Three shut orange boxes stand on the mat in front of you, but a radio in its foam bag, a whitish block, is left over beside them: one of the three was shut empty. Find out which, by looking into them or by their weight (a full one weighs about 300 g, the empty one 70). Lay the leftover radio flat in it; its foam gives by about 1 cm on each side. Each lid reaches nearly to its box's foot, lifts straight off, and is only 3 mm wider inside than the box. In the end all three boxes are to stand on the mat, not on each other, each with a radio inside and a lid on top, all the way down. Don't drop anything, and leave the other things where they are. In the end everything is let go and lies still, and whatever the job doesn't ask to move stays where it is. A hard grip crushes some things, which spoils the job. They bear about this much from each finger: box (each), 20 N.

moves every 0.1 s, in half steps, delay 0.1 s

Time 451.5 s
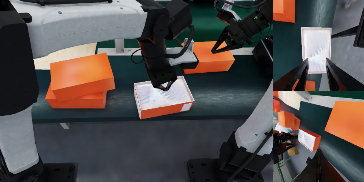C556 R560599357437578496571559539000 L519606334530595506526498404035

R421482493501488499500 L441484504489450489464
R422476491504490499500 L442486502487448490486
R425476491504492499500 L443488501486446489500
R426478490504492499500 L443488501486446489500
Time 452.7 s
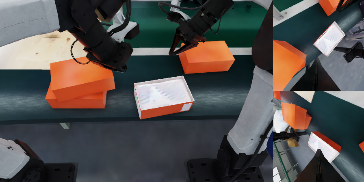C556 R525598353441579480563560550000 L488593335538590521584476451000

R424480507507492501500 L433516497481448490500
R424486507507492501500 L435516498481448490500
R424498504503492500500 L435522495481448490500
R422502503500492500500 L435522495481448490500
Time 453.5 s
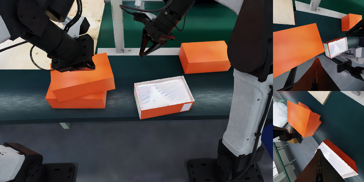C556 R503597351445579474558559557000 L467592335535588531593463500000

R422504505504492501500 L435524493480450489500
R421504504503492500500 L436524494480450489500
R428504503503492500500 L436524494480450489500
R435504501503492500500 L436526491481452488500
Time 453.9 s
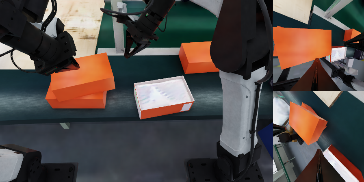C556 R492599351446579471555559560000 L457592335532588535587458527000

R460502501 L438526492481452488500
R479498502 L438526492481452488500
R492496503 L438528492480452486500
R493494504 L440528492480454486500
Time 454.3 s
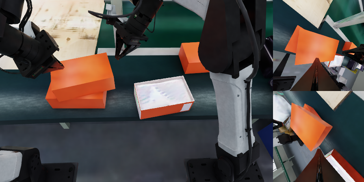C556 R486600351447579470553559561000 L444593335527588539572455553000

R493494504 L462528491483466489500
R494496503 L470528491484472490500
R494498500 L472530492486474492500
R494500500 L467530491486474492500
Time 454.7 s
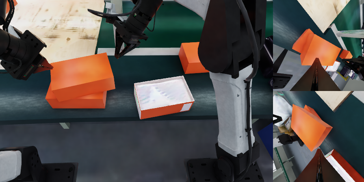C556 R486599351447579470553559561000 L438594335524588540559454566000

R496500501 L472530492486476492500
L479530493487482493500
L483532492487484493500
L484534493487484493500
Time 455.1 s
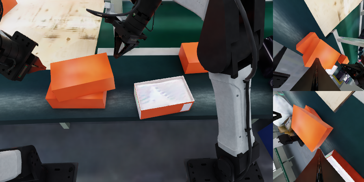C556 R485599351447579470553559562000 L434594334522589541551454573000

L484534493487484493500
L483534495489484495500
L489532497490490496500
L493530499490494496500
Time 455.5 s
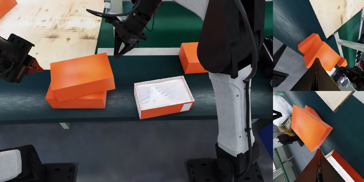C556 R485599351447579470553558562000 L431596334520589540544455578000

L497526500491496497500
L497526500491498497500
L497524500493498499500
L497524500493498499500
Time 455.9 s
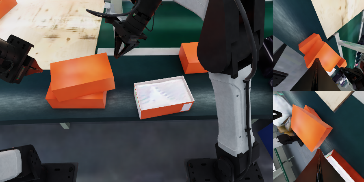C556 R485599351447580471553558562000 L431596334520589540544455578000

L497520500494498497500
L497514500
L500506500
hold
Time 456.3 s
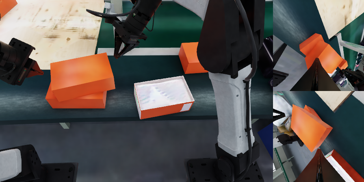C556 R485599351447580471553558562000 L431599334521590538542457580000

hold
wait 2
R490520499504500504500 L502526510503500503500
R477542498510500507500 L503554520507498504500
R477544495510500507500 L500556523507498504500
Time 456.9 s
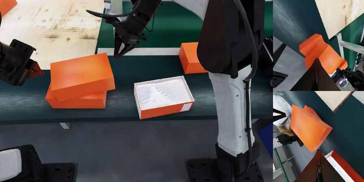C556 R484603351447580470553558562000 L431603334521590537542457580000

R479540493509500506500 L503550517506498506500
R483532497507502504500 L503542517504496504500
R482530493503502503500 L514536511501500504500
R479526488499500501500 L523526508499502501500
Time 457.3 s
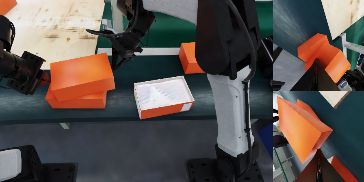C556 R482613349448580470553558562000 L433612334522590537541457580000

R469506486500498508500 L526502514504506499500
R459496482499496513500 L536492515507510490500
R459492479497494514500 L534490511505510489500
R460488481497494514500 L534488511505510489500
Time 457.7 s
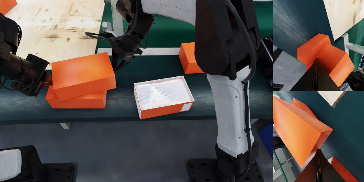C556 R482613350449581471555557561000 L434613335519591537542458581000

R464470474495492514500 L534476502501510487500
R468450467492492511500 L534462494497510489500
R467430471496492516500 L533444498500510489500
R464414476503492520500 L530428507506510491500
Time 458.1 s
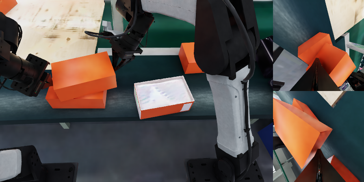C556 R482611350450582471556556561000 L434610334519592535542460582000

R484420476505494524500 L545428513511516491500
R507420473506496525500 L561432515515524493500
R532428470506498528500 L585446516518534495500
R545434468509498531500 L601458517518540495500
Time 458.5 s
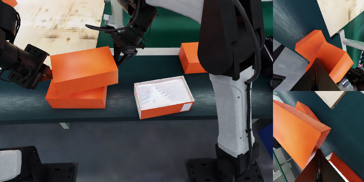C556 R487606350449582473557555561000 L439603334522591536549458576000

R550446468509498531500 L606468517518540495500
R549456467508500532500 L604472522520538497500
R531460468506498531500 L585472527518530495500
R533464468505500530500 L590470528520530494500
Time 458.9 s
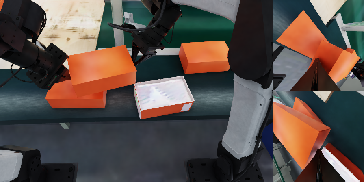C556 R501604347446581478558555560000 L453603333528591532564458564000

R538466470506502528500 L592466528520532494500
R533466468503502528500 L590462528521528493500
R539466468505504527500 L594458530522528491500
R543468470505504527500 L598456528524528493500
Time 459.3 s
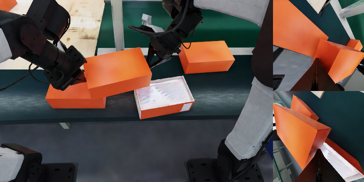C556 R511604345443580483559555558000 L463604332530591529574459553000

R538474467505504524500 L594456530522526491500
R543474464503508523500 L598456528524526490500
R547478460502510521500 L601458528524526490500
R540478461500508523500 L597458527522524488500
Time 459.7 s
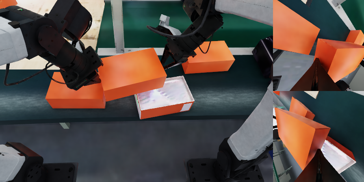C556 R522604342440579489562556555000 L475603331532591526582459541000

R545480460499512521500 L602456527522522488500
R547482454496514521500 L606456525521522487500
R540482453495514520500 L599458524520520488500
R543482458497516517500 L601458523520520488500
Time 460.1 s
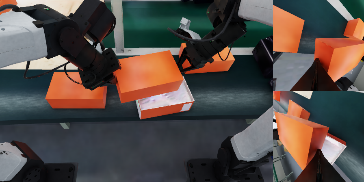C556 R533604340438578495566556550000 L485603330535591524586459531000

R546486461500518517500 L599460521520518488500
R529488464499514516500 L582460521518514487500
R525488466499514516500 L582460521518514487500
R522488469500514517500 L578462520517512488500
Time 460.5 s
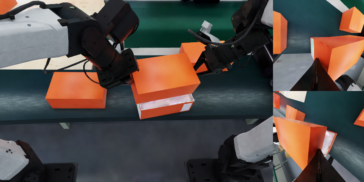C556 R543604338437577502571556542000 L495602329537590523589459521000

R514488469499510516500 L571462519515510490500
R512488470499510516500 L574462519515510487500
R505488474502508516500 L564464520515508487500
R504490473502510516500 L565464519514508486500
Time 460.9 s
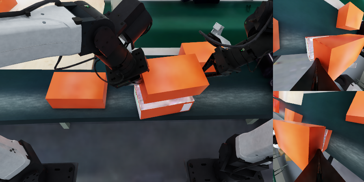C556 R549605337437577508573556538000 L502601329537590523590459516000

R500492475502510516500 L562468516514508486500
R495494479503508514500 L554474516513506487500
R493496485503506514500 L551476516511506489500
R491496486504504513500 L548476516510504487500
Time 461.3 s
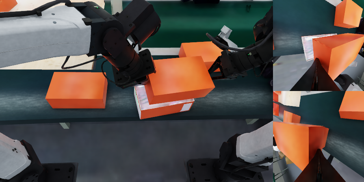C556 R553606336437577512575556534000 L506602329538590522590459513000

R487492487504502513500 L538474515510504487500
R486490486503502511500 L530474509508502489500
R484490485502500510500 L524476507506502491500
R484490485502500510500 L523476508506502491500
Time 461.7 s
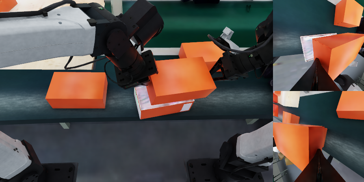C556 R554607336437577513576556534000 L507602329538590522590459513000

R484488485502500510500 L523476508507504490500
R484488485500500511500 L523476508507504490500
R484488485500500511500 L523476508506504491500
R484488485500500511500 L523476508506502491500
R483490486500500511500 L523476508506502491500
R484490488499500510500 L524476510507502490500
R486492489497500509500 L523480508507504490500
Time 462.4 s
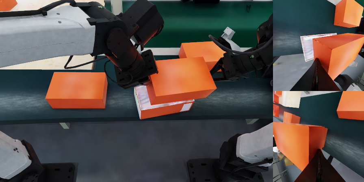C556 R554606335437576515575556534000 L506602329537590521590459513000

R486494492497500509500 L523482508507502490500
R486494492497500509500 L523482508507502490500
R486494492497500509500 L523482508507502490500
R487494493497500509500 L523484508507502490500
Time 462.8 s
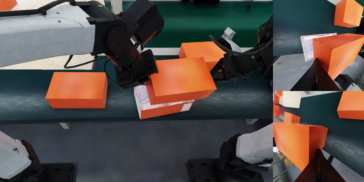C556 R554606335437576515575556534000 L506601328537590522591460513000

R487494493496500507500 L523484508507502490500
R486494495497500506500 L523484508507502490500
R486494495497500506500 L523484511507502490500
R489494495497500506500 L521484510507502490500
R489494495496500507500 L523484508507502490500
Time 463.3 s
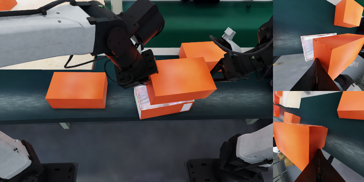C556 R554606335437576515575556534000 L506601329537590522591460513000

R487496493496500507500 L523484508504502490500
R487496493496500507500 L523484508504502490500
R487496493496500507500 L523484508504502490500
R487496493496500507500 L523488508505502489500
R489496495496500507500 L523488508504502490500
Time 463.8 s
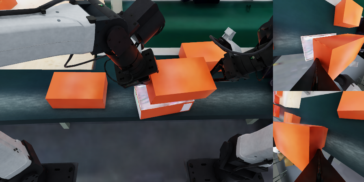C556 R554606335437576515575556534000 L506601329537590522591460513000

R489496495496500507500 L523488508504502490500
R489496495496500507500 L523488508505502489500
R489496495496500507500 L523488508505502489500
R489496495496500507500 L523488508505502489500
R489496495496500507500 L523488508504502490500
R489496495496500507500 L523488508504502490500
R489496495496500507500 L523488508505502489500
R490518499499498501500 L516504507503502489500
R493540502501498499500 L509518503500502486500
R489546497 L506524500500502486500
R486542497 L503524497500502486500
R487532502500498500500 L504514499501502487500
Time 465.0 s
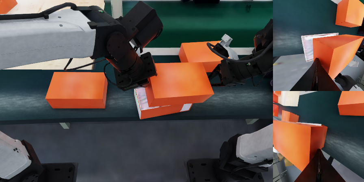C556 R553612333436576515575556534000 L505605328537591521591460514000

R489526503497500500500 L506508500501502487500
R489514520500500500500 L506502503503504489500
R489506534 L504500504503504489500
R488502541 L507498504500504489500
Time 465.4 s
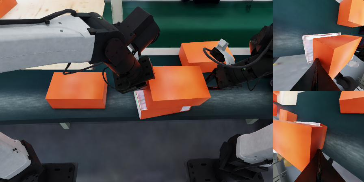C556 R552615334437576515575556534000 L505606328537590522590460514000

R488500544 L509498503500504489500
R491500541499500499500 L511502503496506490500
R493504535496498496500 L511504503491506492500
R495508523490498496500 L510510501487506493500
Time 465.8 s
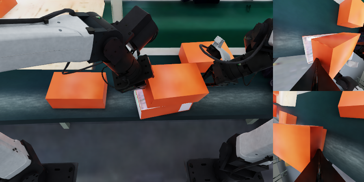C556 R551615338436576513575557533000 L504606329538590521590458515000

R497512511487500496500 L511514497483508495500
R499510507489500495500 L511512491486510495500
R497508500487500496500 L508510491486510495500
R494506494487498496500 L507510493487508493500
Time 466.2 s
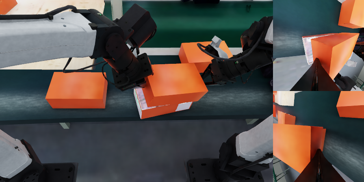C556 R551617339437577510575558531000 L504607330538591518589459517000

R493508490484498496500 L506510494484508493500
R491504489487498499500 L506506497489506492500
R488502486489498500500 L507502501494506492500
R490500485489498500500 L508500500497506492500
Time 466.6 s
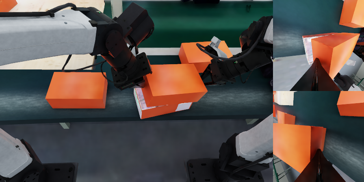C556 R551617338437577509576558530000 L504608331540591514589458518000

R490500485489498500500 L508500500497506492500
R490500487489498500500 L510502498496506493500
R490500487490498499500 L510502498496506493500
R490500487490498499500 L510502498497506494500
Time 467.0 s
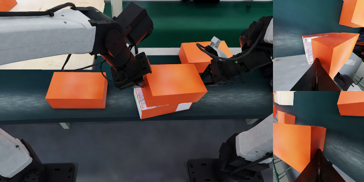C556 R551617338437577509576558530000 L504608331540591514589458518000

R491500486492498500500 L510502498498506493500
R493500487492498500500 L511500500498506493500
R493500487492498500500 L513500498498506493500
R493500487492498500500 L511500500498504493500
R493500487492498500500 L511500500498504493500
R493500487492498500500 L511500500498504493500
R493500487492498500500 L511500500498506493500
R493500487492498500500 L511500500498506493500
R493500487492498500500 L513500498498506493500
R493500487492498500500 L513500498498506493500
R480504495486498497500 L499508496491506489500
R467510502479500496500 L486514492484508485500
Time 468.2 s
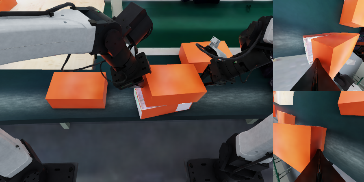C556 R550617338437577508576558529000 L503608331540591513589458518000

R462508496483498495500 L486514495488506483500
R463504492489498497500 L496510496497508480500
R473500493 L506508494503508480500
R477498495 L511506500505508480500
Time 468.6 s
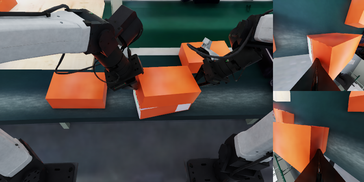C556 R546618337439579502577558526000 L499611331541591509588458521000

R480500497501498501500 L514514500505508480500
R480500500 L516522501504506482500
R482504499 L517522500503506483500
R484508499 L520518500501506484500
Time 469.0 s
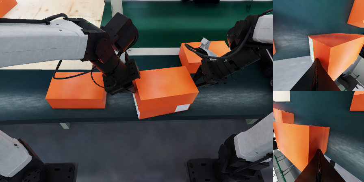C556 R545618337440580502577558526000 L497616330542590509588457521000

R487512499500498503500 L520514500500506486500
R489512497497498503500 L520516500498506487500
R489512497 L520518497498506487500
R489512497 L518520495497506489500
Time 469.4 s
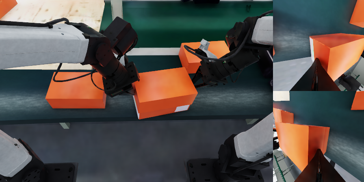C556 R545619337440580503577558526000 L497618330541591509588458521000

R490508499496500504500 L515512496498506490500
R490502499496500504500 L513502496501506493500
R490502499496500504500 L513500496501506493500
R489502500 L513500496500506492500
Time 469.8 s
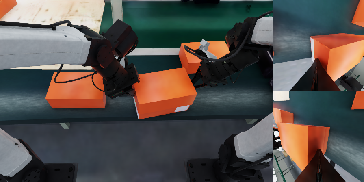C556 R545619336440580502577558526000 L497619330541591508588458521000

R489502500 L513500496500506492500
R490502499 L513500496500506492500
R490502499 L513500496500506492500
R490502502 L513500496500506492500
R489502500 L513500496500506492500
R489502500 L513500496500506492500
R490502499496500504500 L513498496500506492500
R490502499496500504500 L513498496500506492500
R489502500 L513500496500506492500
R490502502 L513500496500506492500
R490502502 L513500496500506492500
R490520502497500506500 L521512507504506487500
R490536504500500506500 L529524519508506483500
R489550503500500506500 L527538518507506482500
R489556503499500507500 L529542517507506482500
R489552500499500507500 L527536512507504482500
R489548500497500506500 L527530509505504483500
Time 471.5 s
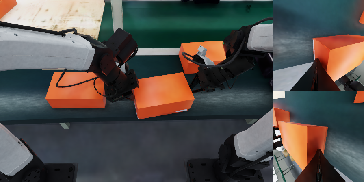C556 R545626335440580501577558525000 L497628330540591507589459521000

R489540497497500506500 L524524507505504483500
R489534495496500507500 L523522505504506484500
R499528496497498503500 L510522498501506490500
R507524496494496500500 L500520492498506493500
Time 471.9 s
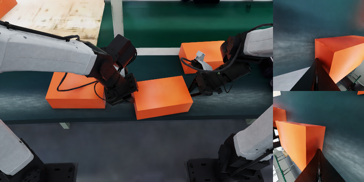C556 R545629335439579501577559525000 L496630330540591508589459521000

R508522494 L498514490498506493500
R516518498497498497500 L490510487497504494500
R523512502 L484508485497502494500
R527512504496500496500 L479506482496502496500
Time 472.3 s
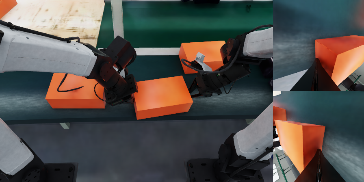C556 R545630335438578500576560525000 L496631331542590508588457519000

R530510509497502494500 L471504481
R531510514500502492500 L469502478494502500500
R531508522505502489500 L466504478494500503500
R533506529511502489500 L466506478494500506500
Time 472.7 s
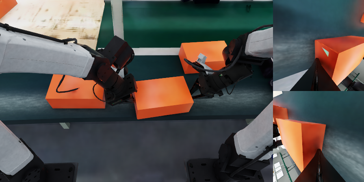C556 R545630333435576498574564522000 L497630331545589510587454518000

R533508532511502489500 L466510478493500507500
R532510531513502487500 L466514478493500507500
R532510531511500486500 L466514478490500507500
R532512531511500486500 L466514478490500507500
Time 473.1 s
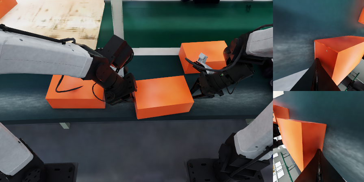C556 R545629333435576497573564523000 L497630331546588510587453517000

R532512531511500486500 L466514478492500509500
R532514531511502486500 L467516476492498509500
R530516529510502484500 L470518476490498510500
R527516524508502486500 L474520481490498510500
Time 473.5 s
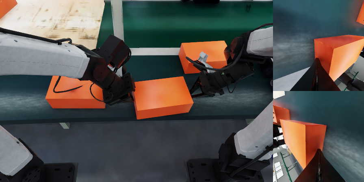C556 R546629335435576499574564524000 L495630330547588510586452517000

R523514517507500487500 L480516486493498510500
R516510510504500490500 L486512489494500509500
R510508504501500493500 L490508493497500506500
R504504501 L494506497
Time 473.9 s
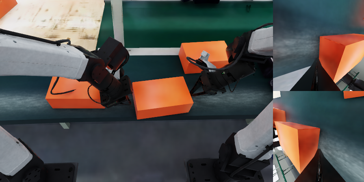C556 R549630337439579502577559525000 L493631328544590507588456518000

L497504500
hold
hold
hold
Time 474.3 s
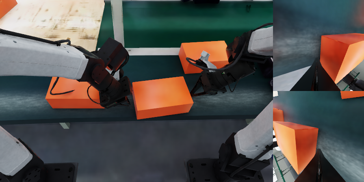C556 R549631337440580502577558526000 L493631328543590507588456519000

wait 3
R497472500492500503500 L501472501492500506500
R499446499485500504500 L501444501485500510500
R497414497477500506500 L504404504482500513500
R496398485470500508500 L501384501482500513500
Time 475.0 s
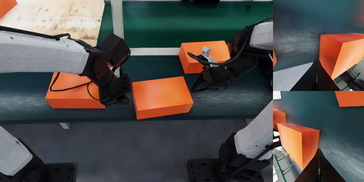C556 R550624340440580501577558525000 L494623330541591504589459520000

R491426472472500506500 L490424487482500513500
R491462463475500506500 L481468476482500513500
R489490459477500506500 L478500473486500512500
R492496470485500504500 L486502483490500507500
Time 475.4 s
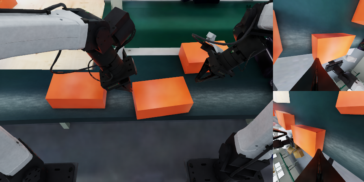C556 R550615340438578494576562520000 L493614329537593499591464522000

R494498480490500504500 L494498494
R496500485493500502500 L499496499
R496500487 L501496501
R497502492 L503494506
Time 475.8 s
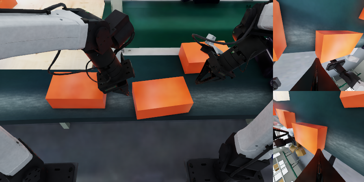C556 R550614338438578492576563518000 L492614328535594496591467523000

R498502493 L504494507
R499502496 L503496506
R499502496
hold
